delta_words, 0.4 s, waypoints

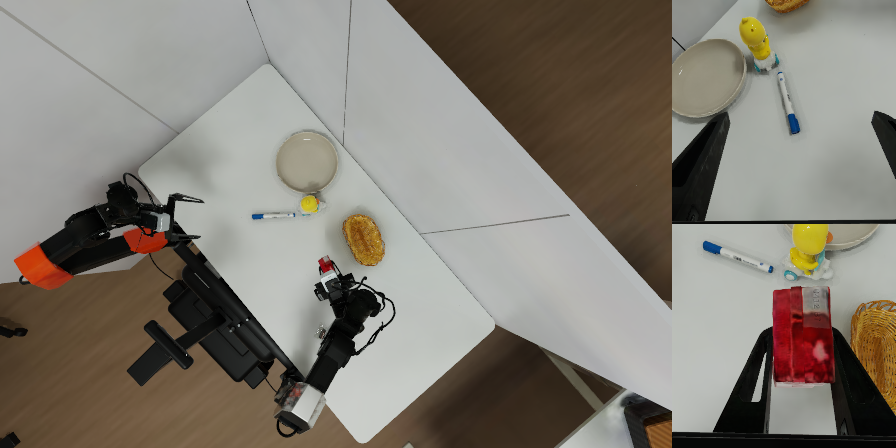R -27 923 -58, -36 54 77, 91 0 42, 29. L -367 875 73, 89 46 -6, -17 22 -96, 90. Camera 1130, 0 100 7, 100 0 0

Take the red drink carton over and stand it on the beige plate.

R left 69 up 6 away 42 ccw 12 close 10 L right 107 up 4 away 4 tipnear 6 cw 23 tipleft 5
